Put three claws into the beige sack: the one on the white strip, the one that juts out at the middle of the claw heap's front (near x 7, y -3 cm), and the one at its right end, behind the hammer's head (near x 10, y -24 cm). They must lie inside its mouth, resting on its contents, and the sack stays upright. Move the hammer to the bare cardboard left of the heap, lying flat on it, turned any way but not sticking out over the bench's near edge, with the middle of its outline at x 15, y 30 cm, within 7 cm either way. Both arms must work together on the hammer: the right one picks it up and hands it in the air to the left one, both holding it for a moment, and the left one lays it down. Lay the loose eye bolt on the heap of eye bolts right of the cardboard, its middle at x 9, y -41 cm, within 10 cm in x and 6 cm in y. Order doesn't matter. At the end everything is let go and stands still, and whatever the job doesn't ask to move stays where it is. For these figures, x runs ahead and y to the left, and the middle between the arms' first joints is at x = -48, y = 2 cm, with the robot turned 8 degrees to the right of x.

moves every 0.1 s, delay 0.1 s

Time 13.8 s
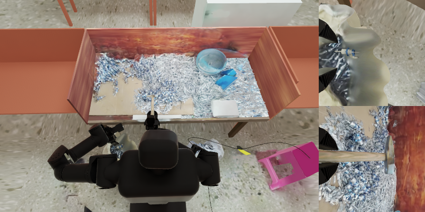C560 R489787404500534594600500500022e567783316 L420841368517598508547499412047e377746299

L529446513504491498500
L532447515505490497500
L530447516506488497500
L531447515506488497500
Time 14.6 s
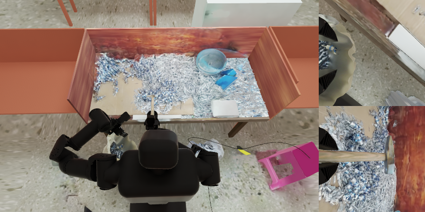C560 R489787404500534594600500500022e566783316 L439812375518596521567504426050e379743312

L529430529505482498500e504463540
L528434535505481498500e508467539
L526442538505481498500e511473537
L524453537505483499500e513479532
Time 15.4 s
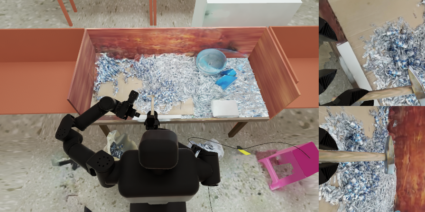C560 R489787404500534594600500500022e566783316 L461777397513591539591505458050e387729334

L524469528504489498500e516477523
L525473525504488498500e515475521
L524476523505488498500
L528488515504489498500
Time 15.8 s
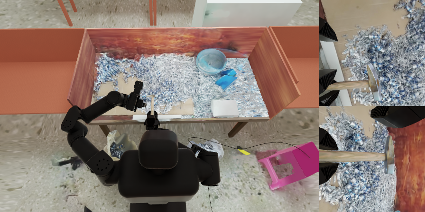C560 R489787404500534594600500500022e566783316 L471765408509588547597504475050e394723343

L531495512504489498500
L533503508503490498500e522494517
L532509504503490498500e522492515
L524512507503492500500
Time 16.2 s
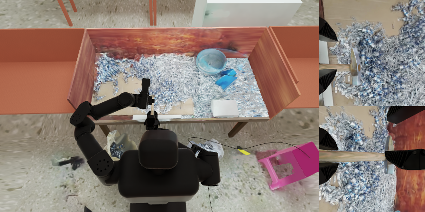C560 R489787404500534594600500500022e566783316 L483763413503585552600500493050e403723350

L518515507502495500500
L508511506501497500500
L503512506e503487503
L501512508e501482503
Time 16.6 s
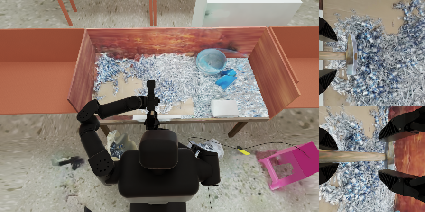C560 R489787404500534594600500500022e566783316 L490768415501584554600499499050e409723353

L498510509
L500509507
L501505504
L500505503e501485502
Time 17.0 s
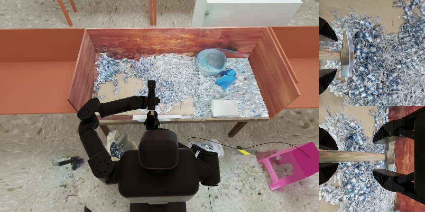C560 R489787404500534594600500500022e566783316 L490771418500584554600500500050e410719354

L500507504e501482502
L498505505
L499506504
L500506504
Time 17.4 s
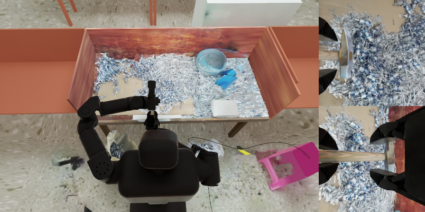C560 R489787404500534594600500500022e566783316 L490774419500584554600500499050e410715354

L500504503500499500460e502491501
L500502501500500500460e502491501
L499499501501500501460
L500500500500500500478
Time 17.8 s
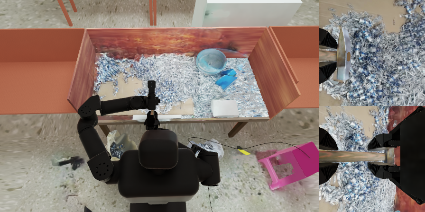C560 R489787404500534594600500500022e566783316 L489775420500584554600500500020e410713355

L500500500500500500483
L500500500500501500483
L500500500500501500483
hold
hold
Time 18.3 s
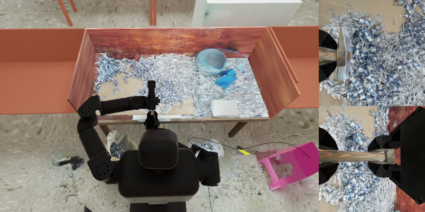C560 R489787404500534594600500500022e566783316 L489775420500584554600500500018e410713355

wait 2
R500500500500500500525
R500500500500500500525
R500500500500500500522
R500500500500500500510
hold
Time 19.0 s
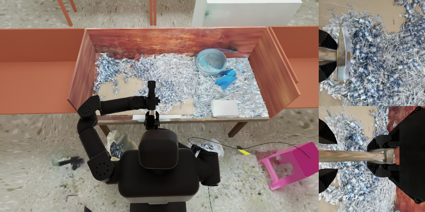C560 R489787404500534594600500500044e566783316 L489775419500584554600500500018e410713355

hold
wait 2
R500498492
R500495484
R501494478499498499500
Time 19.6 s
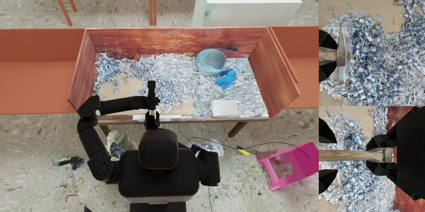C560 R489786402501534594600500499046e567783316 L489775419500584554600500500018e410713355

R502493477499497499500e503505482 Le502489501
R507493484498494497487e509503485 L495500502499502501490e500484499
R512495491497492495487 L490500503498505503490
R521494503498489492489 L482500506496507504490
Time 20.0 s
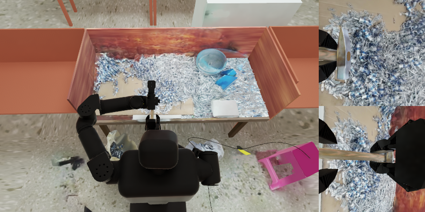C560 R491783395496536593600496506041e570783312 L489775419501585553600500497018e410709354

R522495509497486491495 L477500507495509505490
R526493515497485490500e532487512 L473498509494511506490
R526493516497485490500e530484512 L472499509493512506490
R527494517497486490500 L469498511493512506490
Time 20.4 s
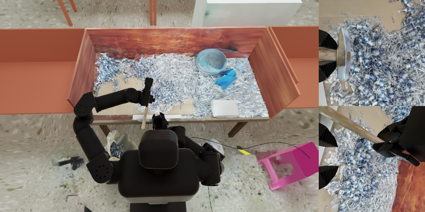C560 R499783397481543588595484528033e583778316 L480775421503589545598507480018e408705353

R527494518498485489500 L468498510493513506490
R525495519498485489500 L469498511493513506490
R524497520497486489500 L470499510493513506490
R522500522497485489500 L470501510493512506490
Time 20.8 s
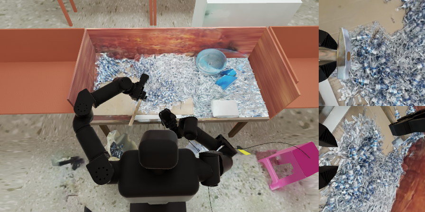C560 R509782403468552579582473550033e597767324 L469775424504594534591511459018e410700353

R521502524497485489500 L470502509493512506490
R521504523497485489500 L474505509493513506490
R520505522497485489500 L476508508493513506490
R520506522497486489500 L478513505492513506490
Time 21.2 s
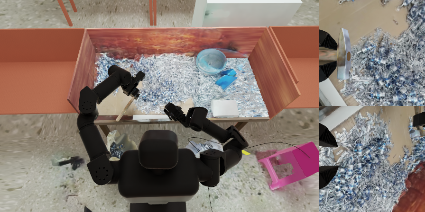C560 R516783412459561568563466569033e608752331 L456777428501597524580514441018e416698356

R519506522496485489500 L478516505492514506490
R520506522496485488500 L477517505492514507490e514490502
R521506522496486488500 L475518505492514507490e514492503
R520507521496485489500 L471517506493514508490
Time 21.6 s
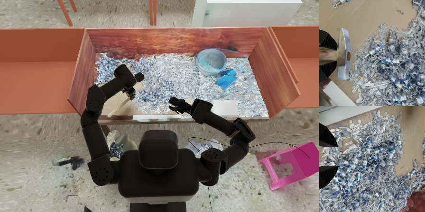C560 R523785420455571554540462583033e612738336 L449784430498599512564510424018e422697357

R521507522496485489500 L469518506493513508490
R522508522496486489500 L473518506493514507490
R520507523496486489500 L473519506493513507490
R520507523496485489500 L474521504493512507490
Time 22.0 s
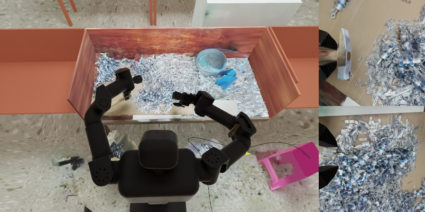C560 R530787428456581539513463592033e611730341 L438790433490599503546507412018e426698359

R521507523496485489500 L476521505493512507490
R520509521496486489500 L479523504494510505490
R517510519496487490500 L483523503496508504490e502526503
R511507513497493494500 L489516501497504503490e499519501
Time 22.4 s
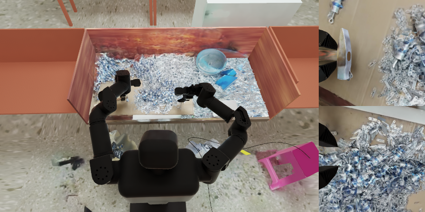C560 R537790436461589524486468594033e605726348 L429798435482598497530503405018e429705361

R508509510498495495500 L498515500498502500490
R505510507498492494500 L499514501
R505511506498493494500 L497514500499501501490
R505508506499495496500 L498511501
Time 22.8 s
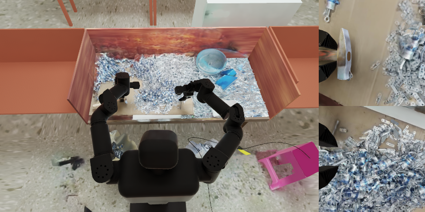C560 R539794440466593517473473592033e599726353 L427804435480598495527500404018e429711361

R504507504499496497500 L499510500
R503507503498497497500 L498509500
R502507503498497497500 L499509500
R501507503499497497500 L499509500e498511499
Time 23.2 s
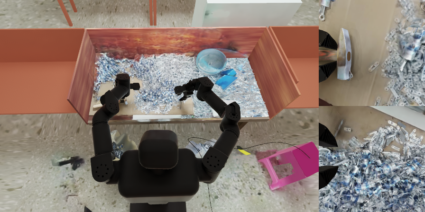C560 R540796441469594513466476591033e595726355 L427807435480598494527500404018e431714361

R502506502499497497500 L500508500e497511499
R502504501 L502506499500500499517
R502501501 L501503500500500500517
L499501500500500500515
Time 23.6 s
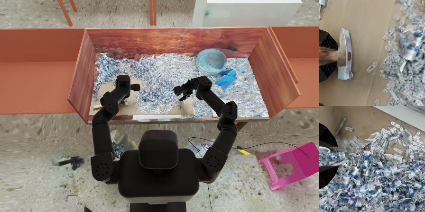C560 R540798442471595511462478590033e592726357 L427809436480598495526500403023e430717361

L500501500500500500506
hold
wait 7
L501489500
L501477500
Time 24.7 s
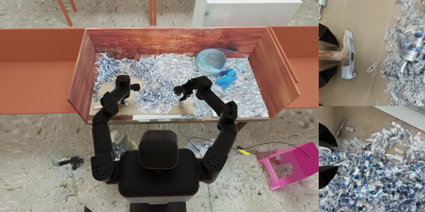C560 R540798442472595511462478590033e592726357 L427809435479598495526500403033e430716361

L506470499501498498493
L511471498501496496493
L520478496501493494494
L526483495502491493500
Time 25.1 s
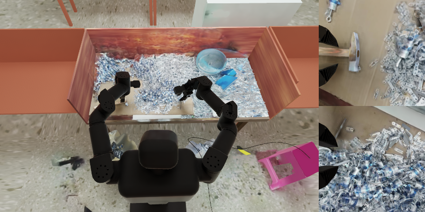C560 R540798442472595511462478590033e592726357 L430799434483598494531500405028e427710361

L530489493502491492500e493497498
L532492493502490491500e492501498
L535496491502490489500
L535496491501490490500
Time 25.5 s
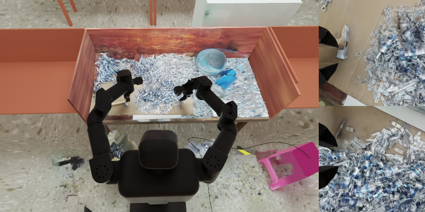C560 R540798442472595511462478590033e592726357 L442795432495600496544498410027e425708360

L533495492501490490500
L534496492502490490500
L533495491502489490500
L534495491501489490500
